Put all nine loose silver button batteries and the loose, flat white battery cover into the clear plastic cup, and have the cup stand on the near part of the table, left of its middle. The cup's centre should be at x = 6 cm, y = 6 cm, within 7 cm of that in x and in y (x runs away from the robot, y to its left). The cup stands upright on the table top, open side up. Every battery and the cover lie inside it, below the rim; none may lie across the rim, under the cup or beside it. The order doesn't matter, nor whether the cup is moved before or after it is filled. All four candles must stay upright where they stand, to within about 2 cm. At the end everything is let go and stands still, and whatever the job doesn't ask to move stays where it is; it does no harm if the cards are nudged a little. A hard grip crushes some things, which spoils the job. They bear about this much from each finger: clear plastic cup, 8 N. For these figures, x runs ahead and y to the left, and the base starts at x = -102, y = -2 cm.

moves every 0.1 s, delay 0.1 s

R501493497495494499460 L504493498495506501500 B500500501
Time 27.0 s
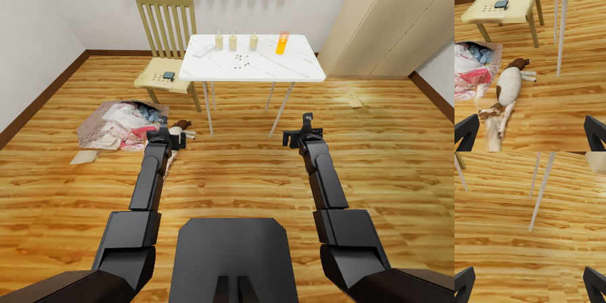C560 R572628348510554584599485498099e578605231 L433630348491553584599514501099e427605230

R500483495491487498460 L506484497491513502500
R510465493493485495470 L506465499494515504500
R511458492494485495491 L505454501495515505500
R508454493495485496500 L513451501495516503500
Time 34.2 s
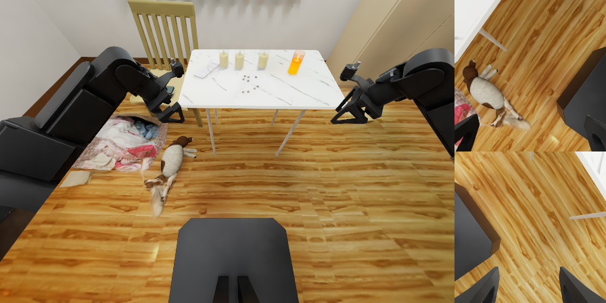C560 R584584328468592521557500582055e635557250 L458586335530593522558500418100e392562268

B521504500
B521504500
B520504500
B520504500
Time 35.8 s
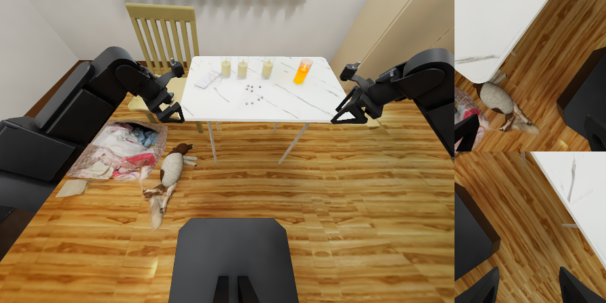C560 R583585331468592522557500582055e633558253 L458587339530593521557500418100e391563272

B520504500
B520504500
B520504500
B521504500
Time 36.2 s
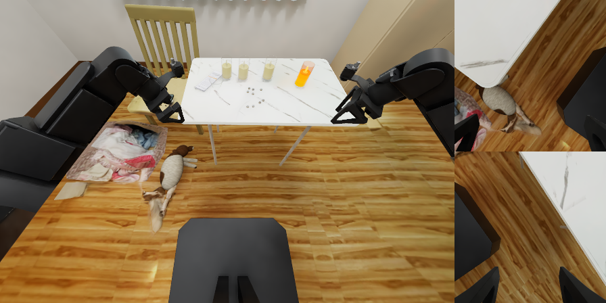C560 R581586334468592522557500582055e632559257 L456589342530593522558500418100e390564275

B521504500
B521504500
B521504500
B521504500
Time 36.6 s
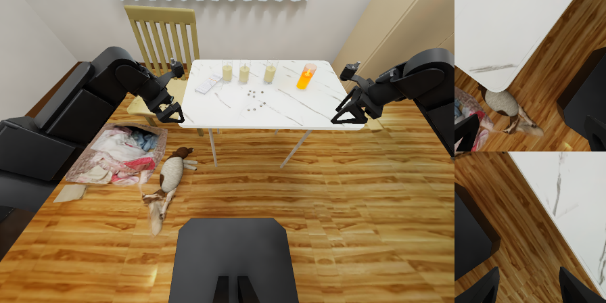C561 R587587329468592521557500582055e638560251 L461589336530593522558500418100e395565269

B521504500
B521504500
B521504500
B521504500
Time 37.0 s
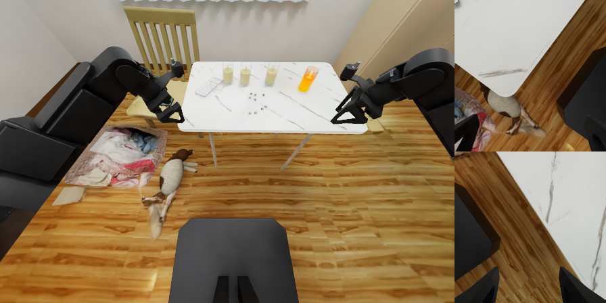C560 R582583332469592522557500582055e632556255 L456585340530593521557500418100e390561274

B520504500
B520504500
B520503500
B521503500
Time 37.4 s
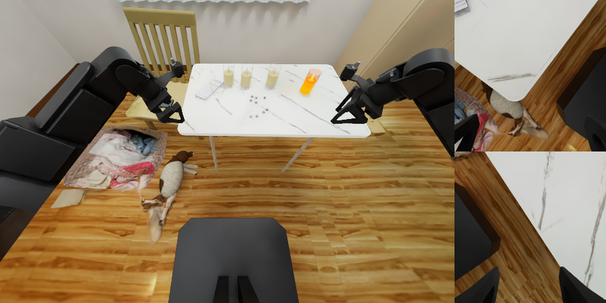C561 R584584329468592522557500582055e635556252 L459586337530593522558500418100e392561270

B521504500
B521504500
B521504500
B521504500
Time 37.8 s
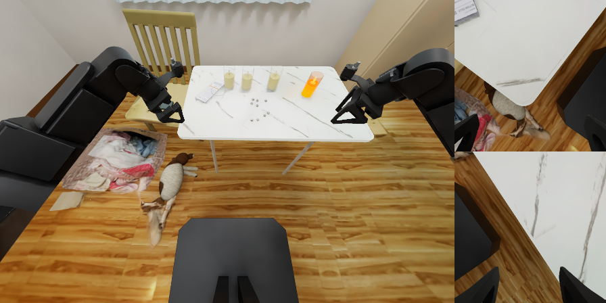C562 R582584328469592522559500581055e631557249 L457586339531593521556500417100e389562273

B521504500
B521504500
B520504500
B520504500
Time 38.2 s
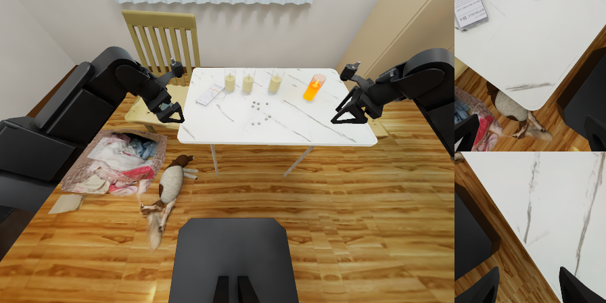C560 R582584329468592522557500582055e632557251 L456586337530593521557500418100e390562270

B520504500
B521504500
B521504500
B521504500
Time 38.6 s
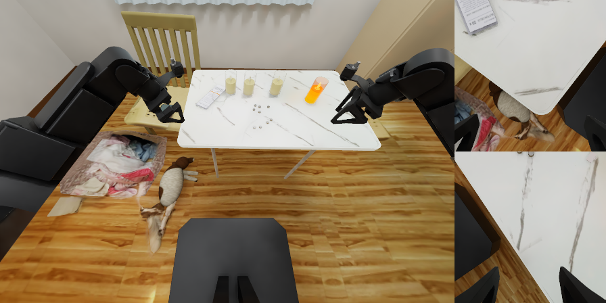C560 R581581328468592522557500582055e632553251 L456583336530593522558500418100e390558269

B521504500
B521504500
B521504500
B521504500
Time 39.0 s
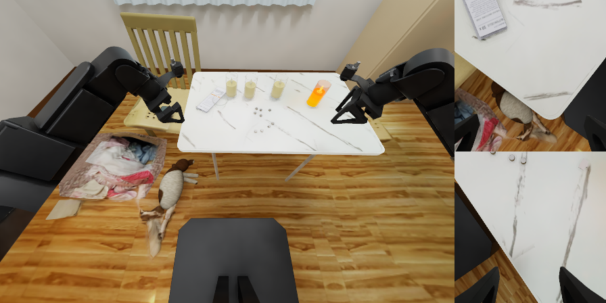C560 R586582328468592521557500582055e637555251 L460584336530593522558500418100e394560269

B521504500
B521504500
B520504500
B520504500
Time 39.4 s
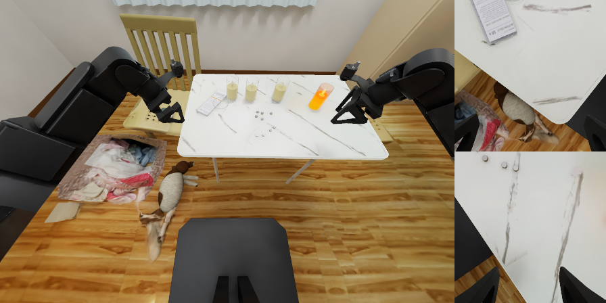C560 R580585329468592522557500582055e631558252 L455588337530593522558500418100e388563270

B520504500
B520504500
B521504500
B521503500
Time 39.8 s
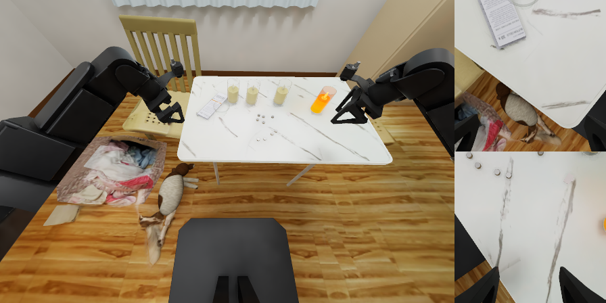C560 R582584330469592522557500582055e633556252 L457586338530593521557500418100e391561272

B521503500
B516503500
B511502500
B506502500
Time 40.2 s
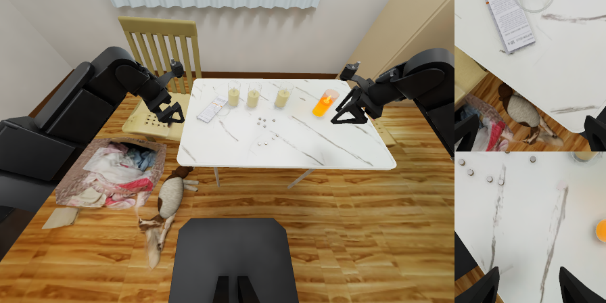C560 R586588331468592521556500583055e637560254 L460590338530593522558500419100e395565270

hold
hold
hold
L509503505500501501490
L517506511499502501490
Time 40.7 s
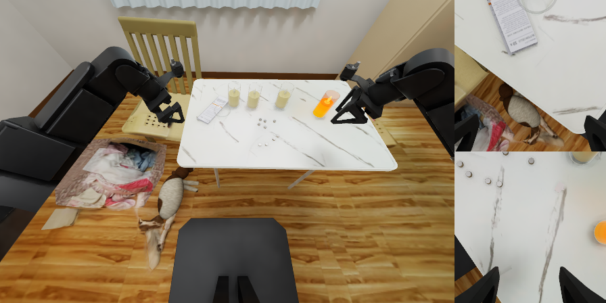C560 R586588331468592521556500583055e637560254 L461590337530593522558500419097e395565271

L528508517e516490527
L531510520499502501500e517486531
L518508514499502503500
L521509515499501502500
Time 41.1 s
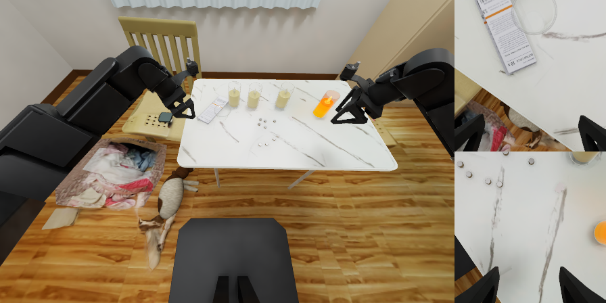C560 R586588331468592521556500583055e637560254 L470592344530593521556500417089e400562279

L525512517499501502500e519488525
L524508514e513482524
L519506515499502503500
L523510518
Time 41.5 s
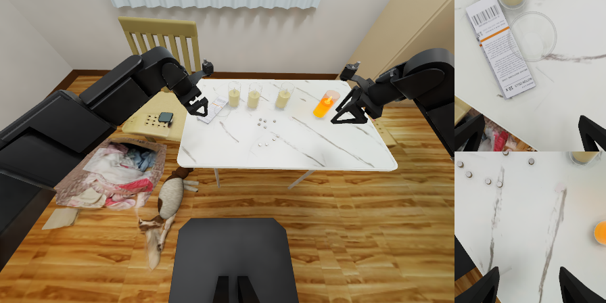C560 R586588331468592521556500583055e637560254 L478596349529594520555501417089e407559287

L524509513498502501500
L523509512498502501500e519485521
L520508517500501501500e519481521
L515507517500501504500
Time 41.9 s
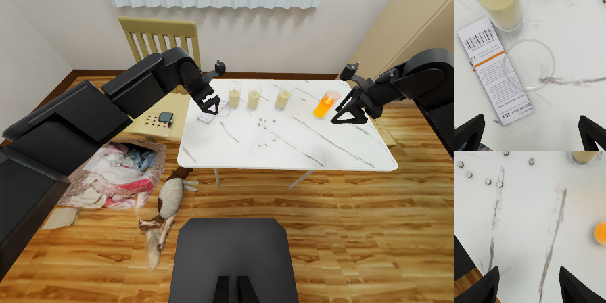C560 R586588331468592521556500583055e637560254 L487599355529594518553499415089e414557294

L518510511
L513512508
L509510507499501502500e512491510
L507508507e510488510
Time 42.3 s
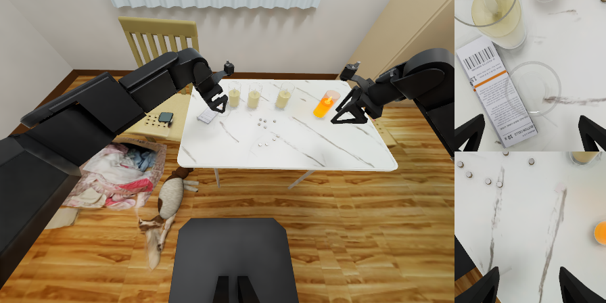C560 R586588331468592521556500583055e637560254 L493603359528595517553500415089e421555299

L506505507
L506504504
L505506501
L504507501499502501500
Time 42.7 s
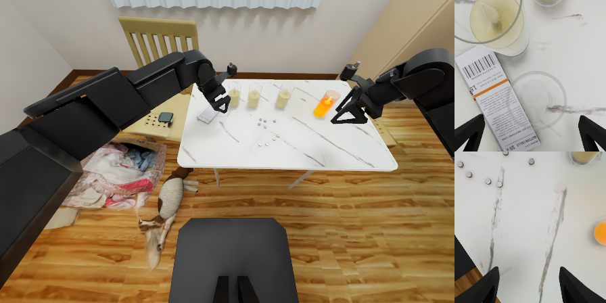C560 R586588331468592521556500583055e637560254 L495604361527595517552500415089e424552301

L503509501
L503508502
L502504501e503494504
L502503499e502494503
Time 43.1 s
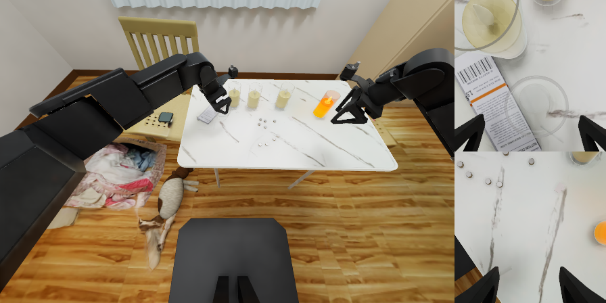C560 R586588331468592521556500583055e637560254 L496607362527595515551499414089e425552302

hold
L500498501
hold
hold
hold
